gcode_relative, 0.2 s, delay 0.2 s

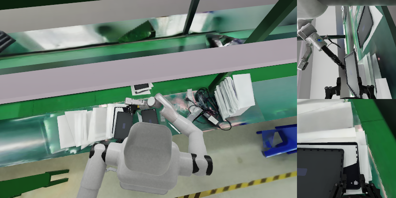R 330 182 114, -3 75 -66, 100 8 5, 28. L 91 208 109, 88 -48 -9, -8 4 -100, 36. Camera -4 13 1210, 36 2 -93, 10 -99 2

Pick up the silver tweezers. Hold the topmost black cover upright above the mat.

T1 G91 G1 X-5.4 Y-42.0 Z8.4 A0.5 B0.3 C-4.9 S29.8
T2 G91 G1 X-0.6 Y4.9 Z-8.4 A-0.8 B-1.3 C-0.3 S36.3
